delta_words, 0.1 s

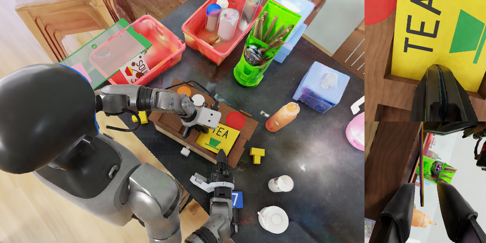R 117 696 152, 6 14 99, -29 -95 16, 23. L 72 715 230, 52 82 -22, -37 -1 -93, 0. Camera 809, -1 94 35, 100 1 0

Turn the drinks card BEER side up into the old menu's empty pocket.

R down 6 away 8 tipnear 1 close 2 L right 0
